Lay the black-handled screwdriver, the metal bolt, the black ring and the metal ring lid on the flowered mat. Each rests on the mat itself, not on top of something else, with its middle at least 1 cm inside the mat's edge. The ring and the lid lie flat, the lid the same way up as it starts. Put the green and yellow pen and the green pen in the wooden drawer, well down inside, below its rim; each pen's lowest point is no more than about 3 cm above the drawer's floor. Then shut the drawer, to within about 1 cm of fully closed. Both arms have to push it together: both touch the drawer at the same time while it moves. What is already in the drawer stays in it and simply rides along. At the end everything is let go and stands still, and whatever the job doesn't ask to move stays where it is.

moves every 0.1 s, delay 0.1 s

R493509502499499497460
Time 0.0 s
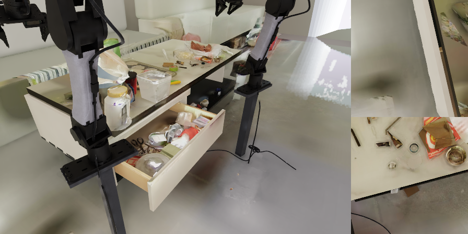C532 R559540559468587538577501564094 L388540416467588535574501567094

R487517505499499495460
R468534507496493492460
R453547509494489491478
R442555511494484490487
R438557512495482490500
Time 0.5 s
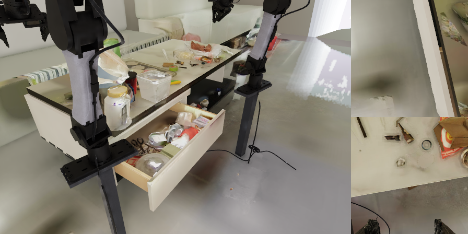C532 R548551560472592529570498572034 L388540416467588535574501567094

R434550515498481492500
R431544517500480494500
R431546517501480493500
R432545517501480493500
R448554510500486494500
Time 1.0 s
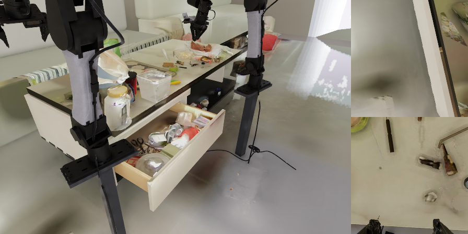C532 R523575564481597514550497587034 L388540416467588535574501567094

R464563503498492495500
R481553496497496499500
R487543493496497502500
R492525496497497503500
R493512499499496503500
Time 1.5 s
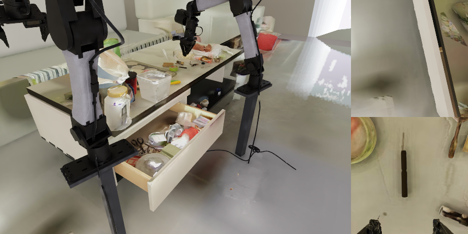C532 R512595565485598510542497591034 L388540416467588535574501567094

R494507499498496502500
R497507496497497500500
R499507495497498500500
R500508495496498500500
R500508495496498499500
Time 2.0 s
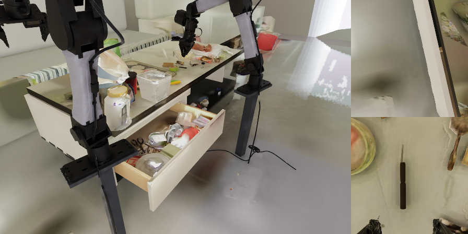C532 R511596566482598512541496591033 L388540416467588535574501567094

R501508494496498499500
R500508493496498499500
R501508494496498499500
R501508494496498499500
R501508494496498499500
R501508494496498499500
R501508494496499499500
R501507494496499499500
R502506495497499499500
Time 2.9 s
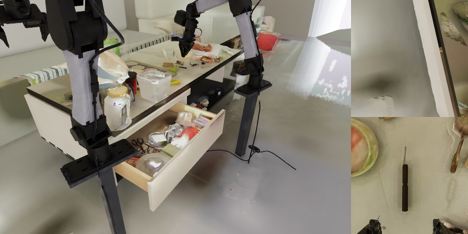C532 R510597566481598510539498592033 L388540416467588535574501567094

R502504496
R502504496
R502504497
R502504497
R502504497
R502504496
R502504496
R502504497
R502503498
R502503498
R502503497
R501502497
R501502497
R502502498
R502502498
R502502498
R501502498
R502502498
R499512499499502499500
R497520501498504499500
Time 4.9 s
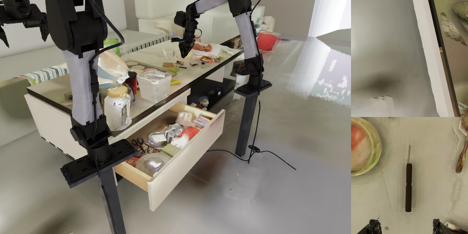C532 R510597565481598509539499592033 L388540416467588535574501567094

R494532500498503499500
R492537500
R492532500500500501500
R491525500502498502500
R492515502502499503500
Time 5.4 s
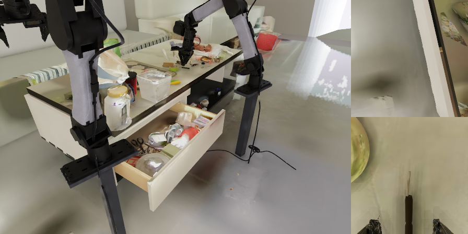C532 R511610565485599507540500592033 L388540416467588535574501567094

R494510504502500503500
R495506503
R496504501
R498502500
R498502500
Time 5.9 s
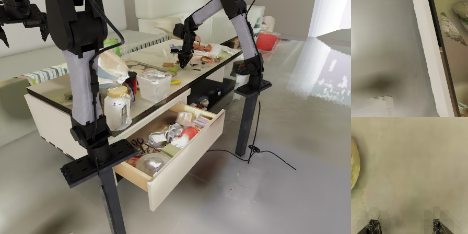C532 R509613566483598508540499592033 L388540416467588535574501567094

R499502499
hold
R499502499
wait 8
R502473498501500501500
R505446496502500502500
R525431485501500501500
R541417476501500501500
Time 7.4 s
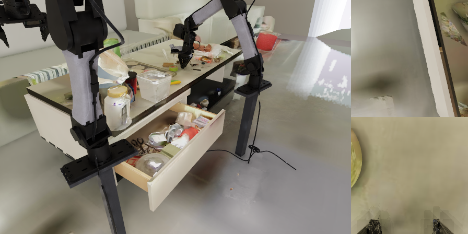C532 R511611565483598507540500592033 L388540416467588535574501567094

R553428474504500504500
R563455471504500503500
R553491478
R534509487
R513506496
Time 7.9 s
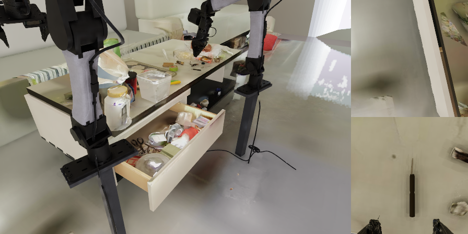C532 R528594555480598510540498592033 L388540416467588535574501567094

R503497502503499503500
R499496506502500503500
R500503505500500501500
R501503504
R502502503
